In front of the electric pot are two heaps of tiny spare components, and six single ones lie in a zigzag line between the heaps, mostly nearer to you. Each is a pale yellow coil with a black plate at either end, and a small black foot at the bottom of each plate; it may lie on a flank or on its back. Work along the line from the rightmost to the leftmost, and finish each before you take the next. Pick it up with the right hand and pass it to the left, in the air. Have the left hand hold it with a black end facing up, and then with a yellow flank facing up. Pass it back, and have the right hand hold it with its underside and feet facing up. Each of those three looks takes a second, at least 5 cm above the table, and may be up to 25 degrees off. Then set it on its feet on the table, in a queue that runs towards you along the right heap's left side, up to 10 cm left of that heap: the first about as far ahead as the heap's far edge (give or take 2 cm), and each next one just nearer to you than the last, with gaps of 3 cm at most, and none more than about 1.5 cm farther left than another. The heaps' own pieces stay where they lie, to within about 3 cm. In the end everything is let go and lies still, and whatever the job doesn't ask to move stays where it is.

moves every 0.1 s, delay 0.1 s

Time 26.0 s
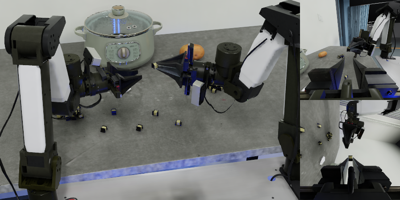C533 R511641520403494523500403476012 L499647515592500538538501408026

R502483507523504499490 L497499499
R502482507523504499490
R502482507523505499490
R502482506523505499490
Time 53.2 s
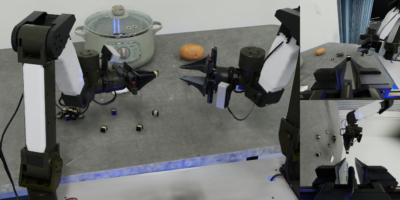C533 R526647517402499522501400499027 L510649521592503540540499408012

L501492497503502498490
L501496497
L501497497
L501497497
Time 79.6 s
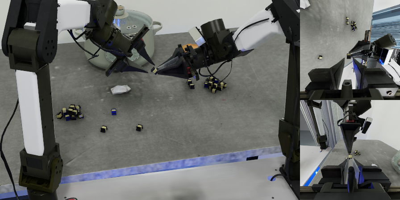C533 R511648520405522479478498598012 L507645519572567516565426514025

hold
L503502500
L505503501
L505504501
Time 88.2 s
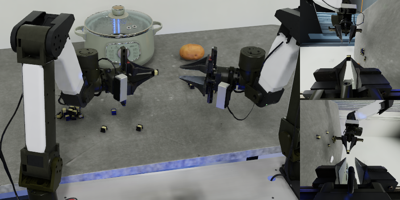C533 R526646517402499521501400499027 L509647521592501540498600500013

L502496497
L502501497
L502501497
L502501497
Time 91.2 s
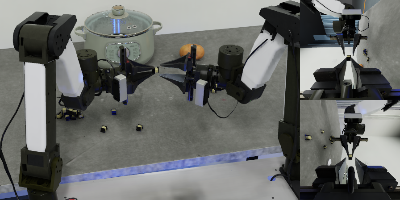C533 R512647520402499522501400500027 L510646521592500538500600501013

R496500501501500500473
R498501501501500500473
R499500500501500500487
R499499500501500500489
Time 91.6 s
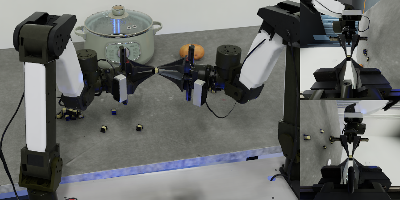C533 R512647520402499522501400500013 L510647521592500538500600500012

R499499500501500500489
R499500500501500500489
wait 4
L500500500500500500514
L500500500500500500514
L500500500500500500511
hold
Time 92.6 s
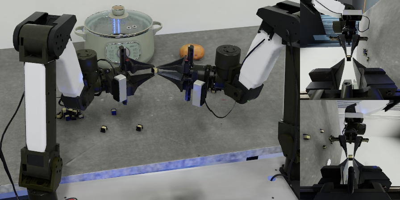C533 R511647520402499522501400498013 L509647521592500538500600501025

hold
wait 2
L496500498
L493500496
L486500493
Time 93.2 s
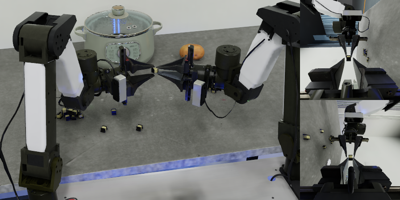C533 R511647520402499522501400499013 L509647520592500538500600500025

L481500492
R501494501508501500490 L480500491
R501489502516502500490 L481500490
R501484504521503500490 L485500492
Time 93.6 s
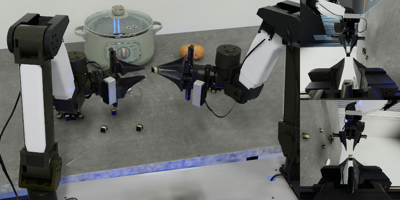C533 R511645520403497522501400491013 L501647517592500538500600501025

R501481506523503500490 L489499494
R501479506524503499490 L494499496
R502480505523504499490 L497500498
R502483506523505499490
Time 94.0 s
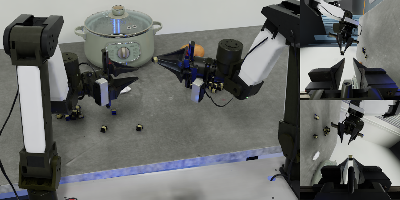C533 R512637522403490524500408460013 L498646516592500538500600501025

R502484507523505498490
R502482506523505499490
R502483506523506499490
R502485506523506498490
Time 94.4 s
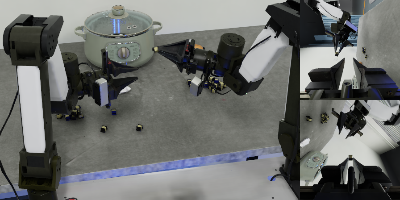C533 R512631524405484526496423436013 L498646516593500538500600501025

R502484506523507498490
R502485505523507499490
R501486505523507499490
R501486504523507498490
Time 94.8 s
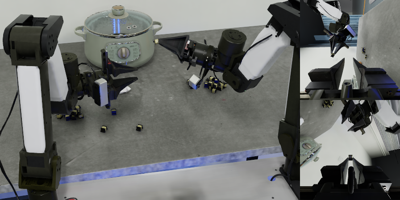C533 R512626525406479527490441420013 L498647516593500538500600501025

R501487504523508498490
R501488504522508498490
R501488504521508499490
R501492503515506499490
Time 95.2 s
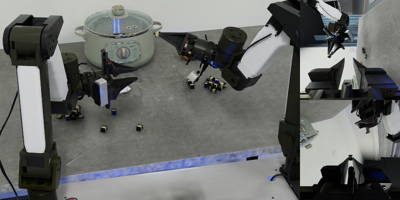C533 R513622527408474530481463409013 L498647516592500538500600501025

R501493502515506499490
R501492502518507498490
R501492502515506499490
R501493503516507499490
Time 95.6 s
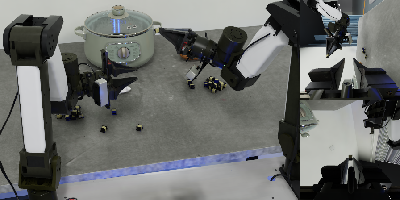C533 R513620527410470531474480405013 L498647516593500538500600501025

R501493503518508498490
R501494502514506499490
R500495501507503500490
R500498500503502500490
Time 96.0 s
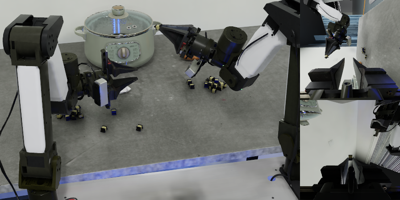C533 R513618528411467532469494405013 L498647516593500538500600501025

R500498501
hold
hold
hold
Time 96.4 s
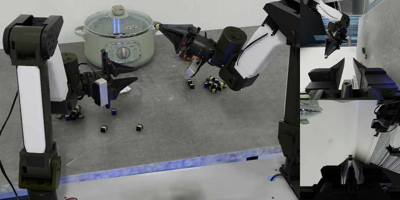C533 R513618528411467532468495406013 L498647516593500538500600501025

hold
hold
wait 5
R500500500479492507490
R500500500458484514490
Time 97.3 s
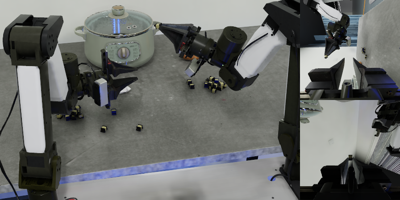C533 R513618528412466532470488405012 L498647516593500538500600501025

R500501499445479519490
R500501500442477520490
R500501500441477520490
R500501499441477521490
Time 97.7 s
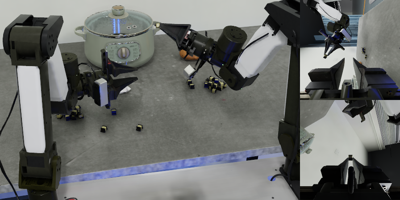C533 R513617528411466532508421439012 L498647516592500538500600501025

R500501499441477521490
R500502500440477520490
R500502500440477520490
R500502500440477520490
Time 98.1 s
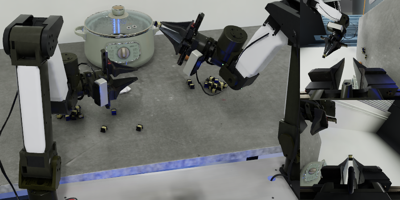C533 R513617527412466531539409511013 L498647516592500538500600501025

R500503500440477520490
R500503500440477520490
R504512504454489511490
R508522509468500501490
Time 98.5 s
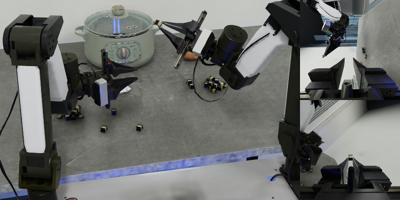C533 R514618527412467533547441566013 L498647516593500538500600501025

R513532515476507496490
R516537518479509494490
R512526513486507496490
R513525512487507497490
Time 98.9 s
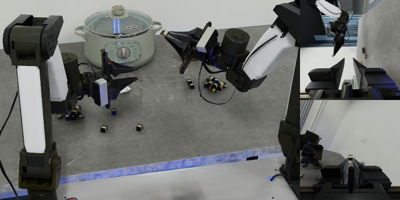C533 R519629533414483549551457574013 L498647516593500538500600501025

R517529514485508496490
R513523511487507497490
R513524511486508497490
R516529513484510497490
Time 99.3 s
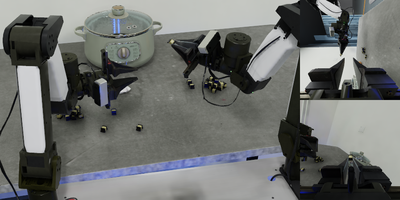C533 R523636537419493558556465575013 L498647516593500538500600501025

R520534516482512497490
R519533515482513497490
R518531514482513497490
R518531514482514498490
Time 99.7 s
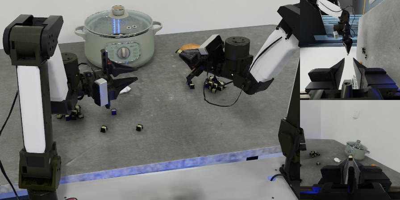C533 R530648543429511570567478571013 L498647516593500538500600501025

R517530514483515498490
R515528513484515498490
R513526512484515499490
R513526511485516499490
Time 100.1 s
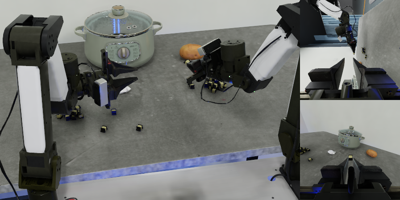C533 R537660549447530579581491558013 L498647516593500538500600501025

R511525509485517499490
R510525509486517499490
R509524508486518500490
R509523507487518500490
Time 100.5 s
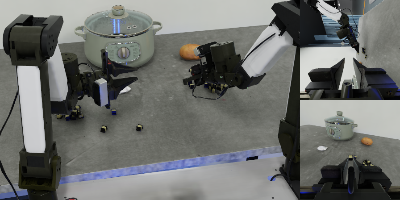C533 R540668552463544582591497542013 L498647516593500538500600501025

R508521506488519500490
R507521505488519499490
R505519504492512500490
R504519503497506500490
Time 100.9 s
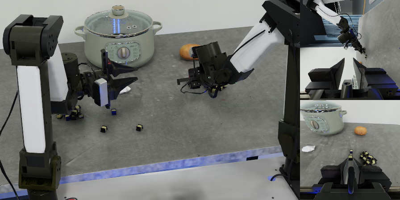C533 R542675554481556581597500523013 L498647516593500538500600501025

R502516504
R501512504
R501506503
R501505503
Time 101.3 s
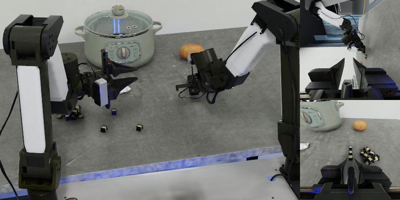C533 R542681554482556581598500522013 L498647516593500538500600501025

R500506503
R500508502
R500507502
R500507502
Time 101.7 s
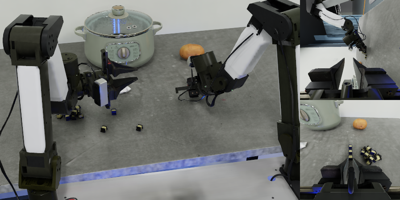C533 R542683555482556581598500521013 L498647516593500538500600501025

R500506502
R500504501
hold
hold
